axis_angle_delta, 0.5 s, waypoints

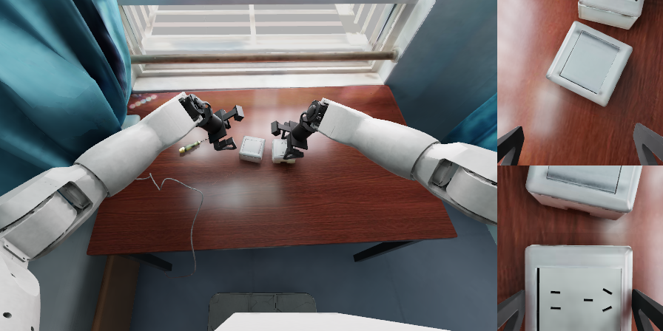R 659 -73 48, 0 41 -91, 100 -1 0, 86. L 663 128 110, 13 -50 -86, -97 -22 -2, 89. Base. Head 0 61. Camera 158 61 824, 48 0 -88, 0 -100 0

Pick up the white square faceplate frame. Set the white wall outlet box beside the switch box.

right position: 0.1 0.0 -0.3; rotation: -0.64 0.36 -0.68 0.3; gripper: 7.6
left position: 0.0 0.0 0.0; gripper: 9.0
base: 0.0 0.0 0.0
head: 0.0 0.1
